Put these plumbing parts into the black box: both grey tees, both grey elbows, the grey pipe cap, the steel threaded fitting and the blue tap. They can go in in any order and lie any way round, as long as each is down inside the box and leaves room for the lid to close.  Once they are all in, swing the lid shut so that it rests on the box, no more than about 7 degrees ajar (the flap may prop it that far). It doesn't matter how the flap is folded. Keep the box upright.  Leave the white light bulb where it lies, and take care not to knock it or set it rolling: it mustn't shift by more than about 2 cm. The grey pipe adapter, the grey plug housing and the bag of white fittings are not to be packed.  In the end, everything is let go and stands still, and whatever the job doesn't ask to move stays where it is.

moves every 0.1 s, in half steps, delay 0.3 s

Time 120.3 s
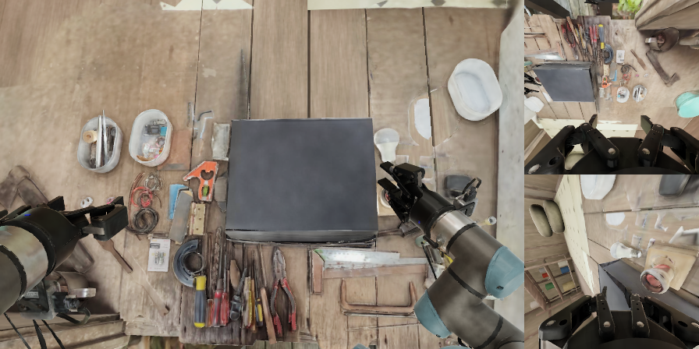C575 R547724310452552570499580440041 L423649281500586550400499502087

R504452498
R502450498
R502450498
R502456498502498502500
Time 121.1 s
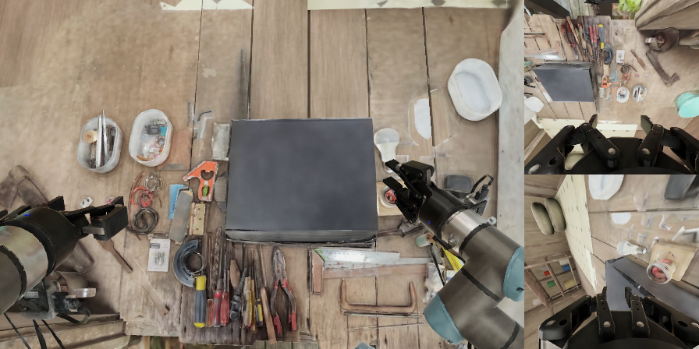C575 R547714309450552569499580440041 L423649281500586550400499502087

R502496502
hold
hold
hold
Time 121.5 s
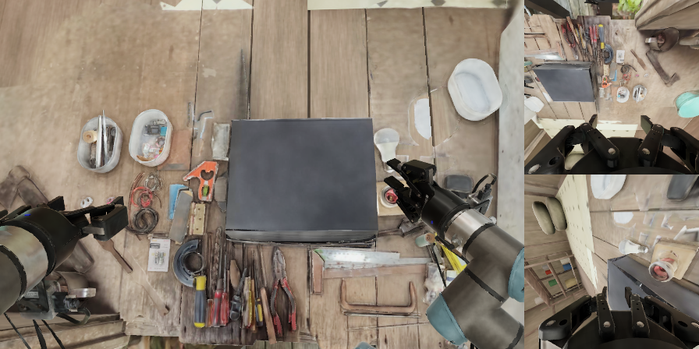C575 R547712308449551569499580440041 L423649281500586550400499502087

hold
hold
hold
hold
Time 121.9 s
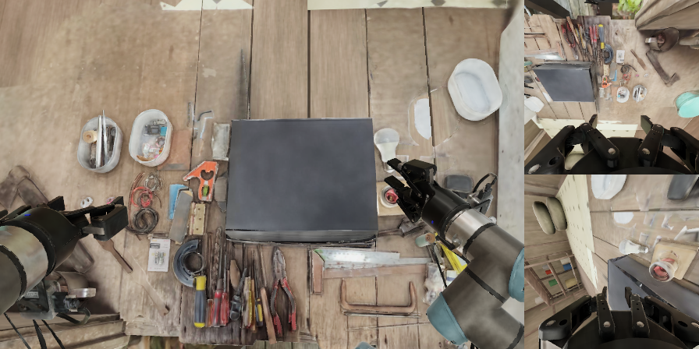C575 R548712309449551569499580440041 L423649281500586550400499502087

hold
hold
hold
hold
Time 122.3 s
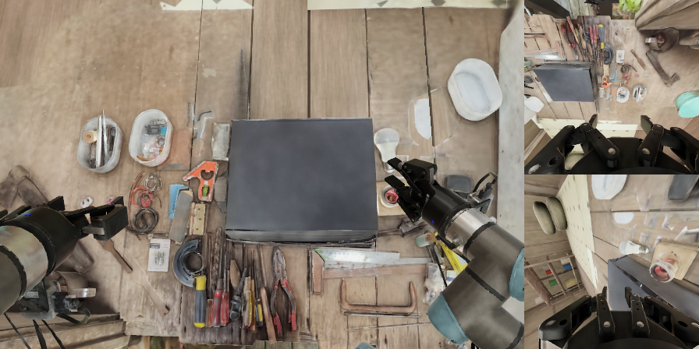C575 R548712309449551569499580440041 L423649281500586550400499502087

hold
hold
hold
hold
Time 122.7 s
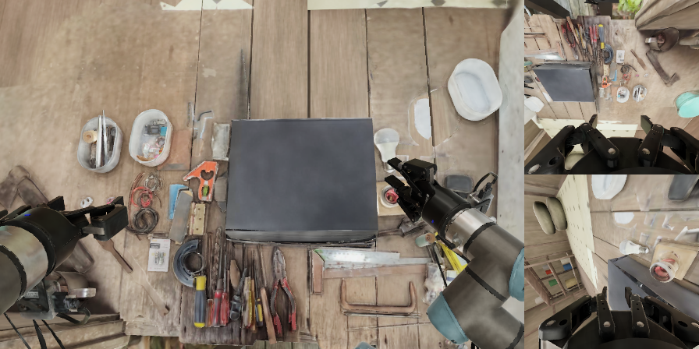C575 R548712309449551569499580440041 L423649281500586550400499502087

done
